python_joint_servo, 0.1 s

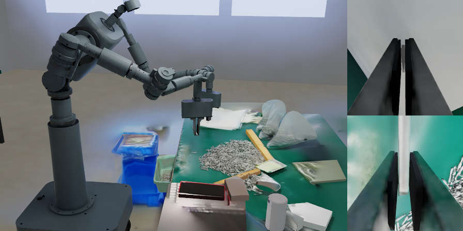R joints 17 99 24 -50 51 91 -52, 509 0 83, -1 1 -100, 97 25 -1, 9. L joints -163 -89 111 -80 -11 104 -76, 570 356 28, 1 0 -100, 81 -58 1, 3. Camera 570 -1776 821, -9 93 -34, 99 10 0
right.servo_j([0.302, 1.728, 0.414, -0.879, 0.894, 1.595, -0.906])
right.gripper.move(0.009)
left.servo_j([-2.837, -1.547, 1.937, -1.396, -0.186, 1.814, -1.320])
left.gripper.move(0.003)

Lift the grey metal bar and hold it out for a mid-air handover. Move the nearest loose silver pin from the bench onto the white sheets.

right.servo_j([0.302, 1.728, 0.414, -0.879, 0.894, 1.595, -0.905])
right.gripper.move(0.000)
left.servo_j([-2.840, -1.559, 1.928, -1.388, -0.179, 1.822, -1.321])
left.gripper.move(0.000)
